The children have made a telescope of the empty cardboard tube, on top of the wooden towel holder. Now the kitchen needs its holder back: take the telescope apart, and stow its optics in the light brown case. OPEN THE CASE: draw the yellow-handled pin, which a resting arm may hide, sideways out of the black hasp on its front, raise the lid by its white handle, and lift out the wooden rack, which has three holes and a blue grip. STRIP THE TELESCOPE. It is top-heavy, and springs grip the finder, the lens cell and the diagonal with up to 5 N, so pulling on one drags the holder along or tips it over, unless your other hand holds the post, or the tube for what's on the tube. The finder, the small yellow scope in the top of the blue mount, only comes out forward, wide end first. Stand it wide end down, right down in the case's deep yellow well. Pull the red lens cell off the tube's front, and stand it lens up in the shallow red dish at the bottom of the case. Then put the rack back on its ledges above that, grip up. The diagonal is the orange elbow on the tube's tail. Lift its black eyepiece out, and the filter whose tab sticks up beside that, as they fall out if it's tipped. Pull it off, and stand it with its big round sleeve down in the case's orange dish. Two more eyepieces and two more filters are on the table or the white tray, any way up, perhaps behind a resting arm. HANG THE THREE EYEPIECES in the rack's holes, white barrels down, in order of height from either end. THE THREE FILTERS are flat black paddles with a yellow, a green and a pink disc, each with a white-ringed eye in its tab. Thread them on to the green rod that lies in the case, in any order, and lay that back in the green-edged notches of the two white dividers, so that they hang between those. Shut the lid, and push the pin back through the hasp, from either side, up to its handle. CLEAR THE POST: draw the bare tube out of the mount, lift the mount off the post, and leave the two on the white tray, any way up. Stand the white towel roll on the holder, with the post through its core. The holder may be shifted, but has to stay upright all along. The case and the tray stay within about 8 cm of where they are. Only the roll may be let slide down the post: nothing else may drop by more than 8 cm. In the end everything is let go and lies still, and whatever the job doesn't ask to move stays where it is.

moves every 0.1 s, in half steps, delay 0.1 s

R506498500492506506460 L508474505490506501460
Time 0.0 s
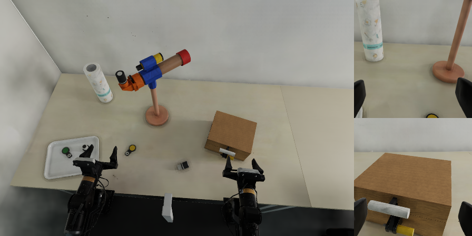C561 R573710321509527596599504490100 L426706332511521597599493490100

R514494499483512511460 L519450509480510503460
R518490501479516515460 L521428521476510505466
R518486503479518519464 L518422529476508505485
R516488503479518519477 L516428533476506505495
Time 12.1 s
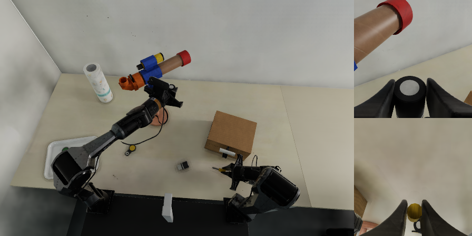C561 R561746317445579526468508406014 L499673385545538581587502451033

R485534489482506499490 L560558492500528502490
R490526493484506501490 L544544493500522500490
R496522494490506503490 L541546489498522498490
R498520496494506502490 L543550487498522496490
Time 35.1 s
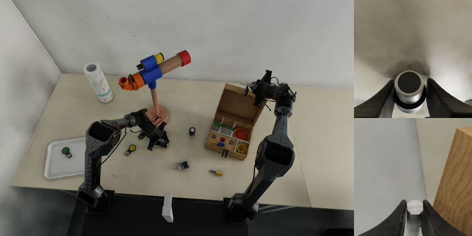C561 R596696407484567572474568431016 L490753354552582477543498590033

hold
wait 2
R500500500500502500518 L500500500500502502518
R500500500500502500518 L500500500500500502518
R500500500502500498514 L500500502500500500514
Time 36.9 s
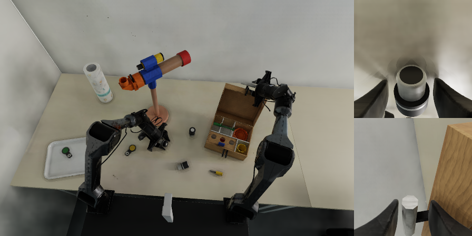C561 R596697407484568572473567431032 L490753353551582476544499590049

hold
hold
R512498497 L484476507
R524494495 L469452514
R541486481 L449440523506504506500
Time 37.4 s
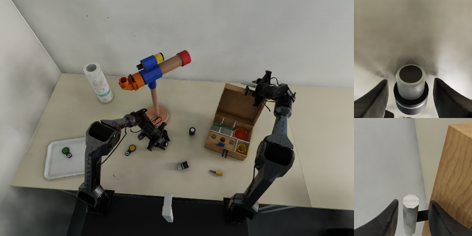C561 R597697407484567572474568431032 L489752353552582475544499590049

R560480470 L438442528515508511500
R549482475 L449460519513508511500
R524472460496500504500 L445486517515510519500
R503460444492500504500 L437504520520510525500
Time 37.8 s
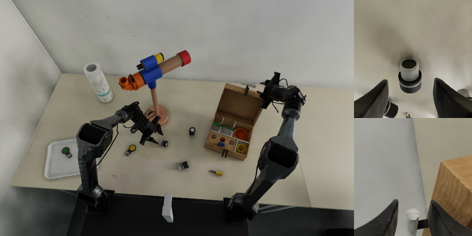C561 R605695403485568572473567431032 L480744358547586479547496588049

R495464446492500504500 L445508517517508523500
R480490441484504503491 L445512523519504523500
R466520436478506503491 L441516526518500525500
R452536431474506504495 L436518528518500529500
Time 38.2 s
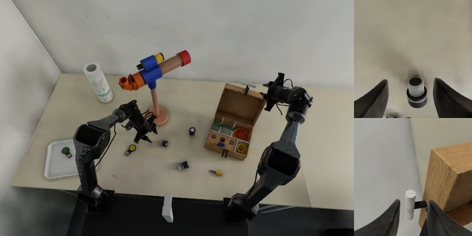C561 R604689394486570570473565429027 L472745360535592484552495585049

R461528450480504505500 L453514523513498521500
R459530456482504505500 L453510525515498521500
R453536455480504507500 L448510529517498523500
R447546447476504507500 L440510536522496527500
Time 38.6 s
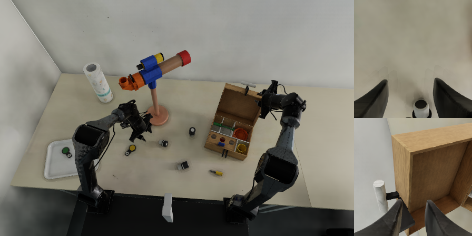C561 R596693386486577562471556423024 L464747363523597489553497585049

R460534464482504505500 L454508529517496519500
R458536467480504507500 L454506533517498519500
R452542465476502507500 L452502537519498519500
R443552457473502510500 L443502544523500523500
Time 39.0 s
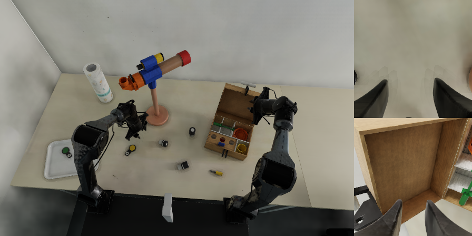C561 R589699379484583554469548418024 L456748367512599497552497585049

R458542465478502507500 L458500537521500517500
R459542460478502507500 L460496539521502517500
R455544455476504507500 L459494543525504516500
R449550447472504508500 L453492551527504518500
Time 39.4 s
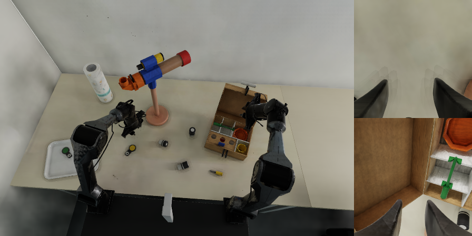C561 R581706374482588545467537413024 L449749373501600506553494584049

R459538458476504505500 L464492540523504513500
R463538456476504503500 L469488542523506513500
R461542448474504502500 L471486546525510512500
R454550437470504502500 L467482552529512514500
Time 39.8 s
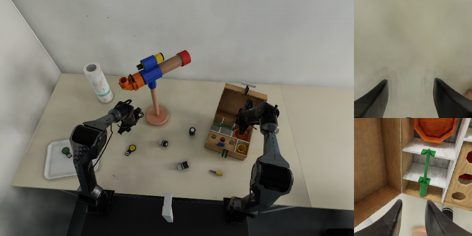C561 R574712367481592534466527410024 L442748379493598517556490582049

R465538450476504503500 L476486540523510509500
R469536446476504501500 L480484539522512507500
R468538438474504500500 L485480543524516507500
R463544426470504498500 L485476551529520508500
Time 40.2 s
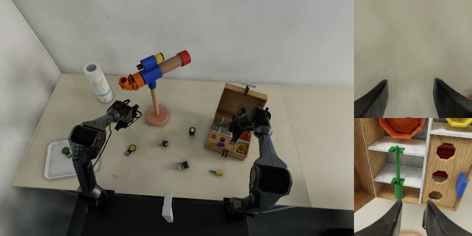C561 R568718360481595524465516408024 L438747386489595528562485577049

R475532445476504497500 L490480539522516507500
R479530447476504497500 L495476544524522507500
R478530443476504495500 L497470552528528506500
R485524453482504497500 L502464558532536506500
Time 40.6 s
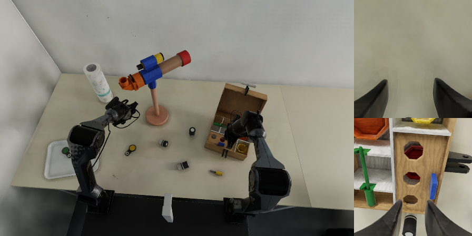C561 R563723351482598513465506406024 L436744393488591540569479569049

R492514468486504499500 L508462558534542506500
R499506484492504500500 L515460553533546508500
R501504488494502500500 L521458549533546508500
R501504490494502500500 L523456543533546510500
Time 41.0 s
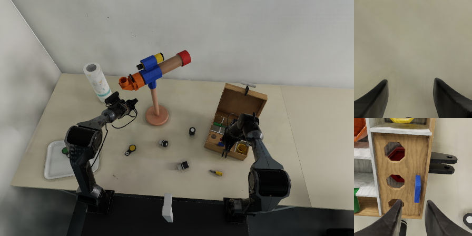C561 R561725348483598509465503406024 L435739401494583556582472550049

R501504490494502500500 L525454541533546510500
R501504490494502500500 L526452536533546510500
R502502494 L526450534533546510500
R502502496 L526448530535544512500
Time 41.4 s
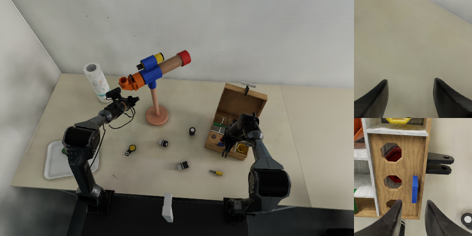C561 R561725347483598507465501406024 L437734408504573568592471525049

L526446526537542514500
L525444522539540516500
L523440523541536515500
L523436521541534514500
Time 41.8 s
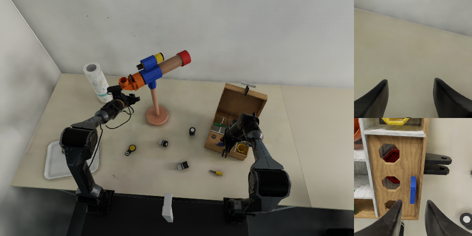C561 R561725346483598507464500407024 L440727412515561577597477499049

L523434517541534514500
L527434510541536515500
L530434506541538517500
L536438498539538516500
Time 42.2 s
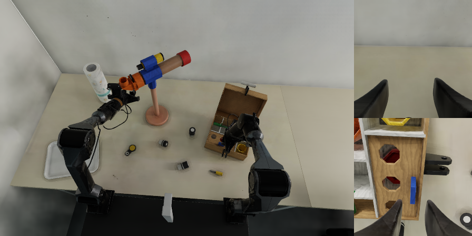C561 R561725346483598507464500407024 L442719416525547584597487479049

L539440490537540514500
L549448477533544512500
L554452469531546510500
L561464454522550507500
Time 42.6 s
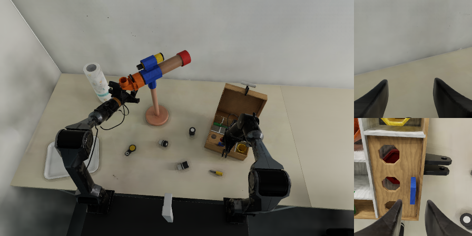C561 R561725346483598506464500407024 L447712415539535585591500458049

L565474444516552505500
L566490432506554502500
L562500426500552500500
L546502441498538498500
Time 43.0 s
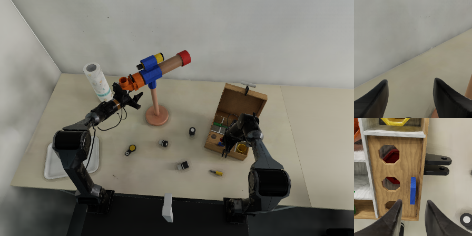C561 R561725346483598506464500407024 L456710408559532574576508436049

L537504444494530498500
L531506448492526498500
L527506448492526498500
L525506454492522498500
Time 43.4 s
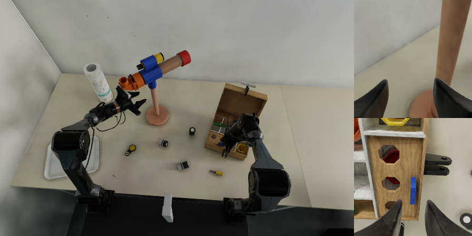C561 R561725346483598506464500407024 L460712400569536563565506424049

L522502463494518496500
L518500467494516496500
L516498469494514496500
L514500469494512496500
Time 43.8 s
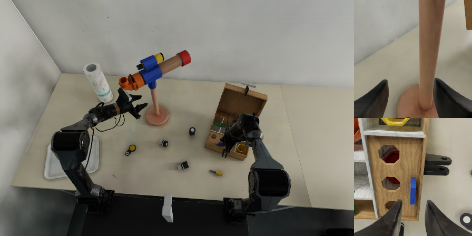C561 R561725346483598506464500407024 L462714396574539556559504419049

L514500469494512496500
L514500469494512496500
L514498471494512496500
L513496477496510496500
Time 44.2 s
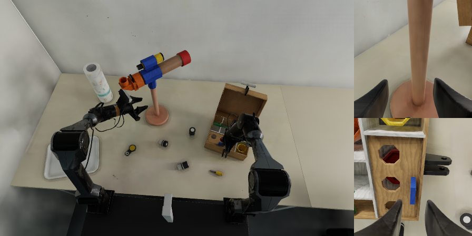C561 R561725346483598506464500407024 L463715393575541551556502417049

L511494481498508494500
L509492485500506494500
L509490487500504494500
L509492487500504496500
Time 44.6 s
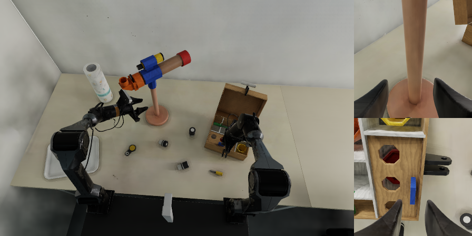C561 R561725346483598506464500407024 L463715392576542550554501416049

L509492487500504496500
L509492489
L505494492
L504498496
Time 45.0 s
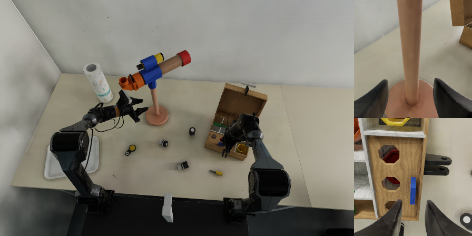C561 R561725346483598506464500407024 L464715391577541549553500415049

hold
hold
hold
R496526502500500498500 L521508515
R492552504 L540518528
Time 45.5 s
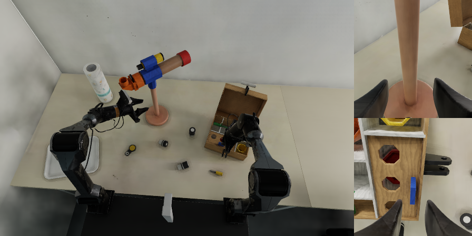C561 R561725346483598506464500407024 L464714391578540548553500415049

R490560505 L557526541
R488556507 L559534548502498500500
R490534507 L549532545
R492516504 L538528538
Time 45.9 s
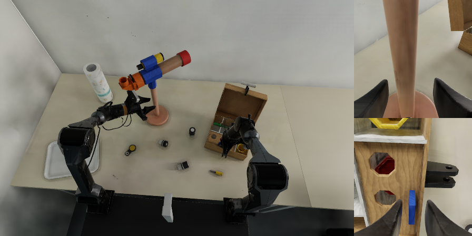C561 R561734346485599505464499407024 L473718395579539547552499414049

R494506504504500500492 L522518527
R494504502504500500492 L507512518
R494502500 L501508512
R494502500 L499508510
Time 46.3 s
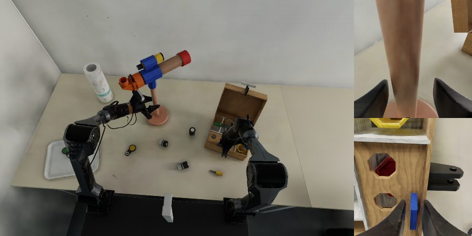C561 R560735347485599506464500407017 L477719398579538548552499415049

R496500500 L499508510
L499508510
L498508508500498504490
L500504506500500502490
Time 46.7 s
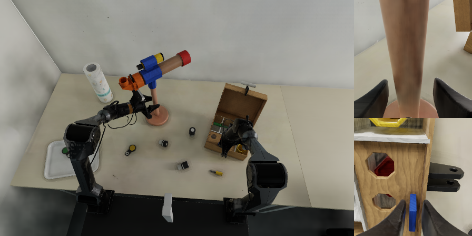C561 R560736347485599506464500407017 L477720399578539548553500415047

L500502502500500500495
hold
hold
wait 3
R500500500500500500483
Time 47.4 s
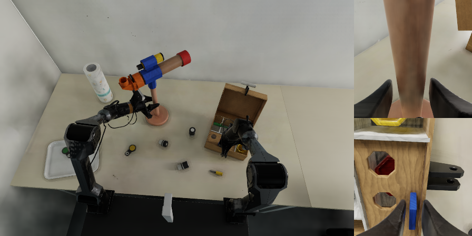C561 R560735347485599507464501407017 L477720399578539549553500415040

R500500500500500500483
R500500498498500500494
R500500500498500500494
R500500500498500500494
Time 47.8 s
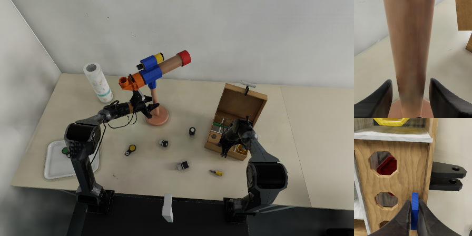C561 R560735347485599507464502407006 L477720399578539549553500415040

L500500500500500500460
L500500500500500500460
L500502500500500500474
L500502500500500500474
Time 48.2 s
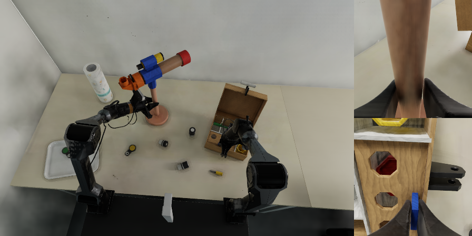C561 R560735347485599507464501407006 L477720399578539549553500415027

L500500500500500500474
hold
hold
R500488500
R500474500
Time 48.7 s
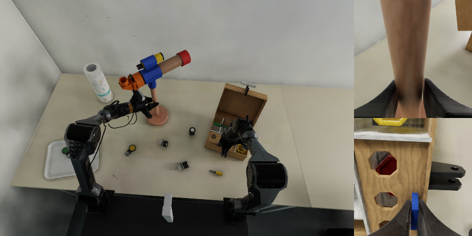C561 R560735347485599506464501407006 L477720399578539549553500415027

R513456487 L500500500500488500490
R529440476 L500500500500478500490
R545452457502500496494 L502500500498470500490
R559474444 L502500500498470502490
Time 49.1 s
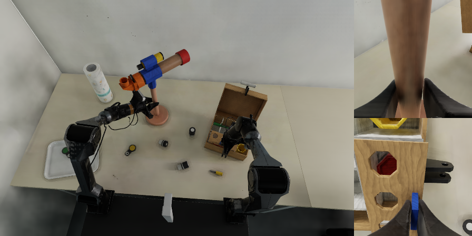C561 R562729345484599506462500407006 L477720400575538554559500419027

R564492434502498494494 L500500498498470502490
R549500445 L498500500500478502490
R542502441 L496500500500476502490
R544504433500498494494 L496500500500474502490
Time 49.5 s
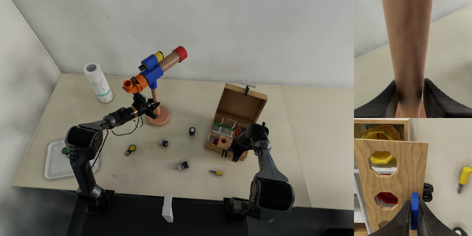C561 R570726337486599507461501408006 L478720399566538564570499428027

R547506421500498494494 L496500498498470502490
R536506438 L496500498498478502490
R532514438 L496500498498478502490
R532522432 L496500498498476502490
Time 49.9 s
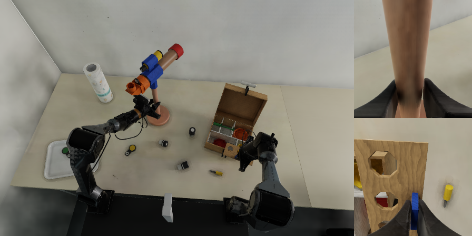C561 R576727326487599507460502408006 L478720400557538573579499439027

R535528422498496496494 L494500498498470502490
R526522442 L494500498498478502490
R531536458502494498494 L494500496498478502490
R538552466502494500494 L494500496498476502490
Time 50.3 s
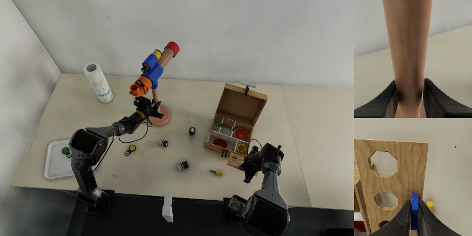C561 R581731315487599505460500408006 L478720400546538580587499450027

R544564467502492502494 L494500496498472502490
R533552478502494502494 L496500496498478502490
R523550485504494502494 L496500496498478502490
R515550487 L496500496498480502490
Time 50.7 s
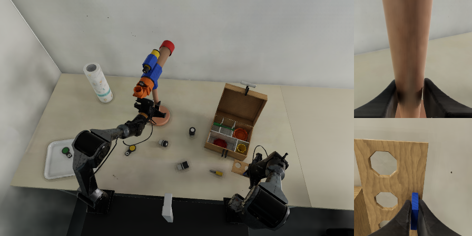C561 R587739311486599505463500407006 L478720399535538586593499463027

R511550487 L496500498498480502490
R509544489 L496500500498482502490
R509536491 L496498502498486502490
R506524494 L498500502500490500490
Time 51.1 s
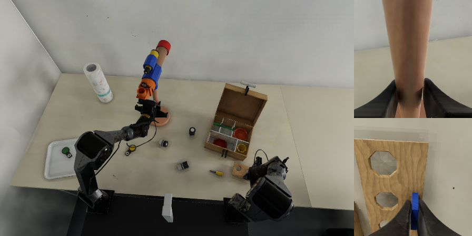C561 R589746309485599506464500407006 L478720399525539589596499473027

R504520496 L498500502500486500490
R500520496 L498498502500482500490
R500522496 L496498504500478500490
R500522498 L496498502500478500490
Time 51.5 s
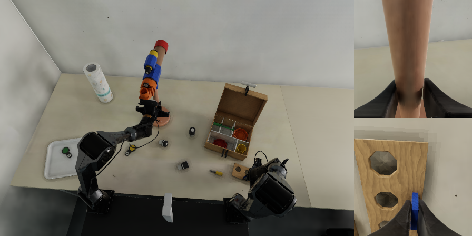C561 R589749309485599506464500407006 L478720398518539590598499481027

R500516498 L496500502500468500490
R500512496 L496498502500460500490
R498508496 L494498500500454500490
R498506494 L490500499500452500490
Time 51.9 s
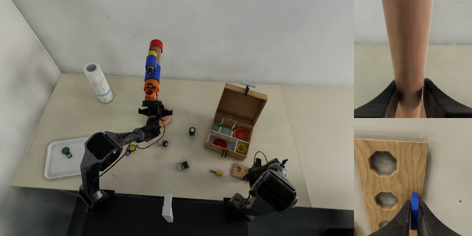C561 R590751309485599507463501407006 L479720398502539592600499498027

R498506494 L490500499500458500490
R498504494 L490500499500466500490
R498504496 L492500500500480500490
L492500500500490500490
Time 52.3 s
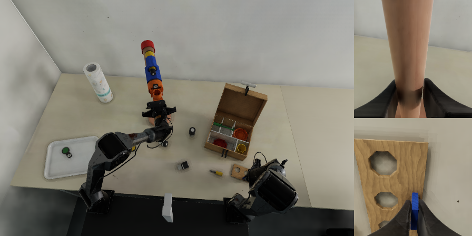C561 R589751308485599506464500407006 L479720398483539590598499519027

L494498502
L494498502
L494498502
L496498502
L496498502
L496498502
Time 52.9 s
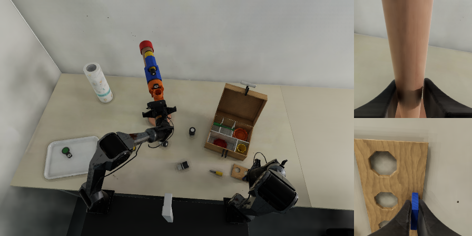C561 R589751308485599506464501407006 L479720398481540590598499521027

L496500502
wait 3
R500500500500500500518 L498500500500498500530
R500500500500500500518 L498500500500500500530
R500500500500500502513 L498498500500500500524
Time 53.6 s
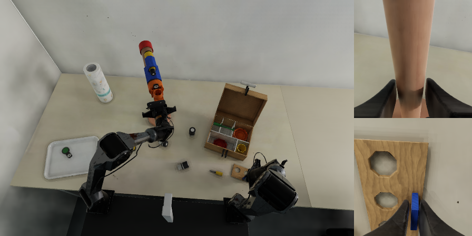C561 R589751308485599507464501407016 L478721398479540589597499523041

L504494500502502498505
L508494500
L508494500
L506496500
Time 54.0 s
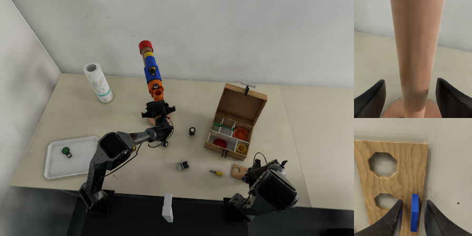C561 R589752308485599507464501407023 L477721398478540589597500524055

L506496500
L504496500
R500476500 L508488473
R500456500 L515478449
R502446500 L500462434506508500500
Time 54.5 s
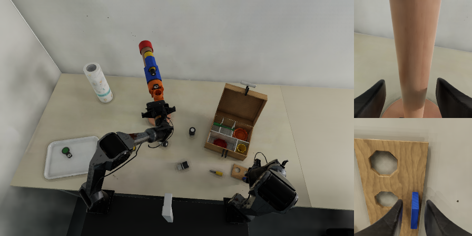C561 R589750309484598507464501407023 L478720396480539590597500522055

R502446498 L478452431514514501500
R502466496 L465456456518524499500
R502482496 L467460482520532497500
R504492498 L490468501516540495500
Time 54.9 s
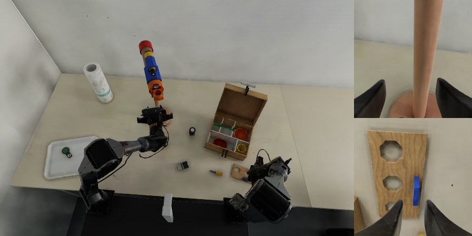C561 R589743309483598507464501407023 L475713387489533594599499513055

R504494498 L505478510510544493500
R506496500 L516488507500546496500
R506496498 L516498501496548500500
R504498500 L509510491490542505500
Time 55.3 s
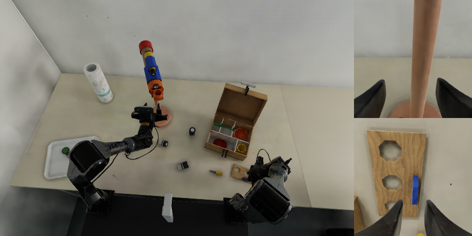C561 R589743309483598507464501407023 L474709388512528595599496488055

L503518484488534507500
L499518482488526507500
L497514486490518507500
L495512490492512504500
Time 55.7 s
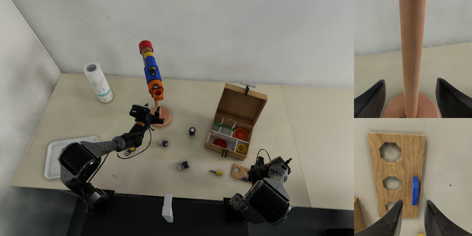C561 R589742309484598507464501407023 L475711386529534590595498470055

L493512490492510504500
L491514489492508504500
L489514489492508504500
L494510492494504504500
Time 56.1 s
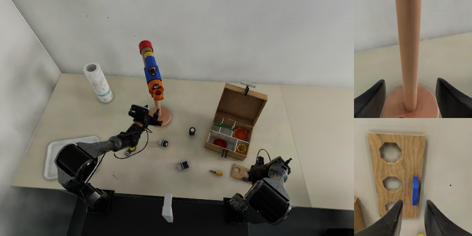C561 R589742309484598507464501407023 L474713384534538586593500464055

L496506496
L496502498
L496500500
hold
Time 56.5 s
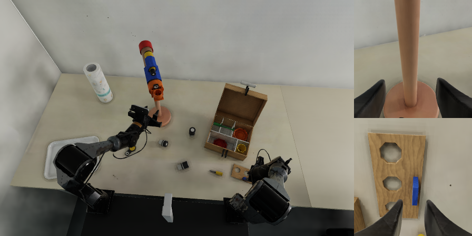C561 R589742309484598507464501407023 L474714384535539585593500462055

hold
L505510522
L515518541500500498500
L515516541
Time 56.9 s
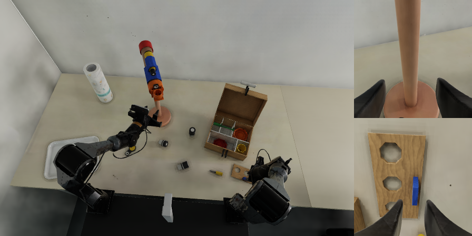C561 R589742309484598507464501407023 L474715385534540585593500462055

L517516541
L517512541
L517512541504500498500
L514512535
